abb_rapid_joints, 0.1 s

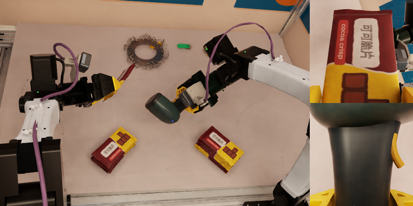R joints 28 100 77 -47 -32 -101, 305 -48 139, 0 60 -80, 72 56 42, 38. L joints 4 72 41 -10 69 -25, 291 172 215, 34 -91 -23, -35 -35 87, 65. Camera -239 205 887, 58 -18 -80, -10 -98 14
T_ROB_R: MoveAbsJ [28.0,100.1,77.4,-47.5,-31.7,-100.8], vmax, fine, tool0;
T_ROB_R: g_MoveTo 38.2;
T_ROB_L: MoveAbsJ [4.4,71.9,41.1,-9.6,69.5,-24.9], vmax, fine, tool0;
T_ROB_L: g_MoveTo 65.4;

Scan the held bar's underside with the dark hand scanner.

T_ROB_R: MoveAbsJ [28.0,103.4,79.3,-48.0,-29.9,-97.9], vmax, fine, tool0;
T_ROB_R: g_MoveTo 0.0;
T_ROB_L: g_MoveTo 23.6;
